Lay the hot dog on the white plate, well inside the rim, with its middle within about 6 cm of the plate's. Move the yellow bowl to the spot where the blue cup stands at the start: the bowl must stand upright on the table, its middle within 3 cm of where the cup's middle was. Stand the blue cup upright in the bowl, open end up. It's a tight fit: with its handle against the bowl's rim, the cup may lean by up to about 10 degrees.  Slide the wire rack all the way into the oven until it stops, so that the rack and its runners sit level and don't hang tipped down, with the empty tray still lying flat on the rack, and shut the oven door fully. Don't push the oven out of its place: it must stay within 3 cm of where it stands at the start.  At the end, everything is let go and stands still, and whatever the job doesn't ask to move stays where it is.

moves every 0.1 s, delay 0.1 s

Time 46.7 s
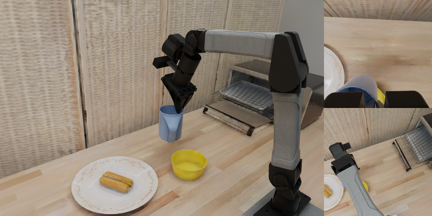C525 R520596440473592530574499568003

R525508483
R526514483
R519508488501499503497
R508498495504499505497
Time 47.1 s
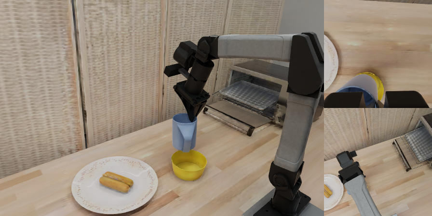C525 R530601433477594527574498568003

R502497498504499506497
R500499499504499505497
R501502499503499504497
R502501499502500504497
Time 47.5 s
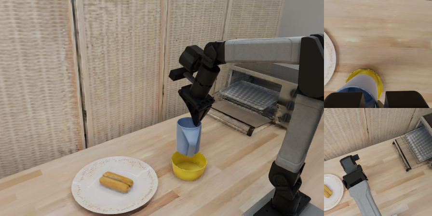C525 R533603431476593528573499568003

R501499499503500504497
R501498499503500505497
R501498499503499504497
R501498499503499504497
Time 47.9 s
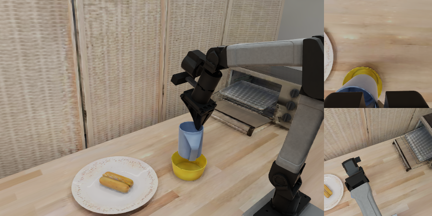C525 R535606430475593528574499568003

R499496500502500504497
R498494501502500504497
R497492502502500504497
R497491501502500503497
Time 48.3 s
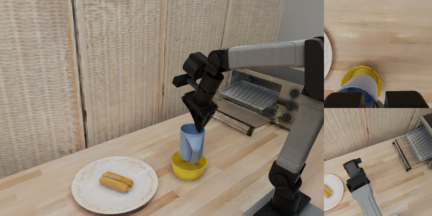C525 R536608430475593528573499568003

R497492500502499503497
R497492500502499503497
R497492500502499503497
R498494500
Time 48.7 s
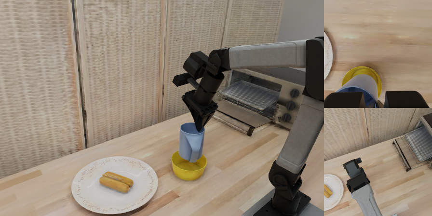C525 R535607430474592529573500568003

R498497501
R498499501
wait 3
R498506501
R497513502
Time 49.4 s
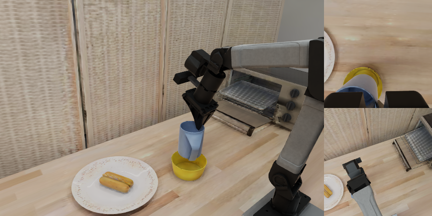C525 R535606430472591530573500568003

R497521502
R499528500
R500530499
R499527500
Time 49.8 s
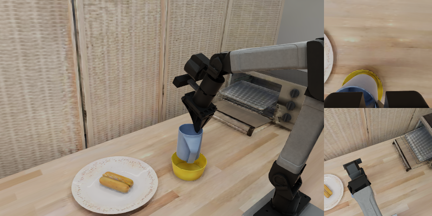C525 R534610431471591531573500568003

R499521501
R499518501
R500517500
R501518499
